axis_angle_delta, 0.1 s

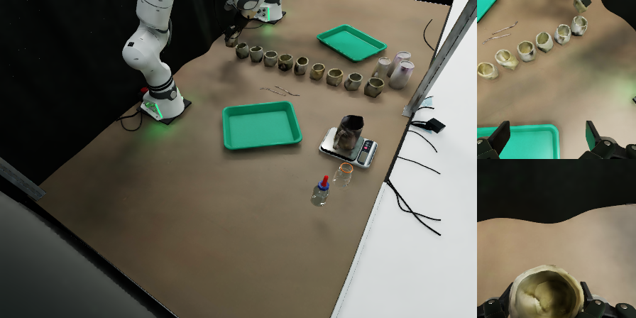R 23 -10 130, -56 -7 -82, 5 99 -12, 77. L 383 385 362, -25 -43 -87, -87 50 0, 90. Camera 853 -1139 865, -37 48 -79, 84 54 -6

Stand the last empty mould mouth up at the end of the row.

right position: -4.8 3.7 -0.8; rotation: 0.81 0.46 0.37 7.3; gripper: 3.7
left position: 0.0 0.0 0.0; gripper: 9.0
